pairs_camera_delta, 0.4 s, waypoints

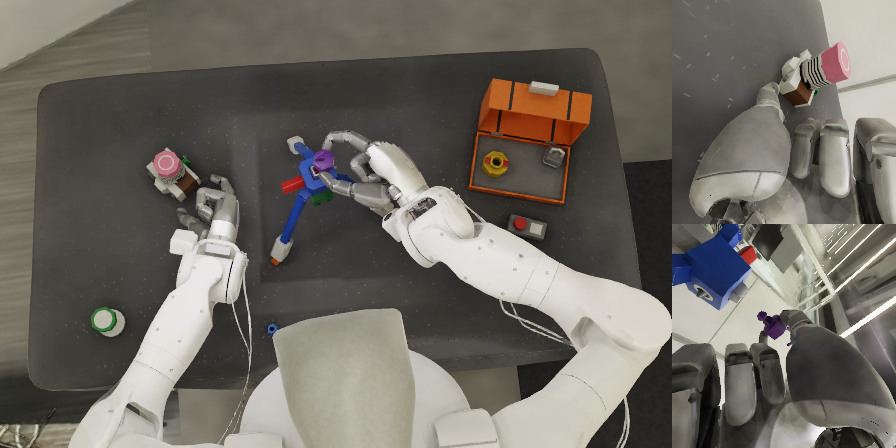R -16 -101 1315, -96 -5 28, -11 97 -19, 34, tips -50 -76 196, -46 -117 196, -23 -77 97, -4 -81 91, 15 -88 82. L -276 -58 1558, -69 -55 47, 68 -72 16, 76, tips -55 55 200, -54 146 199, -21 75 100, -1 76 94, 18 83 84. Camera 1538, 0 -24 -97

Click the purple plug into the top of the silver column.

R: position x=-7 y=-1 z=+2 grip=-15 thumb thumb_x=+0 thumb_y=+1 thumb_z=+0 index index_x=+0 index_y=+0 index_z=+0 | L: position x=+0 y=+0 z=+0 rotation rx=+0.0 ry=-0.1 rz=+0.0 grip=+2 thumb thumb_x=+0 thumb_y=+0 thumb_z=+0 index index_x=+0 index_y=-1 index_z=+0 middle middle_x=+0 middle_y=+0 middle_z=+0 ring ring_x=+0 ring_y=+0 ring_z=+0
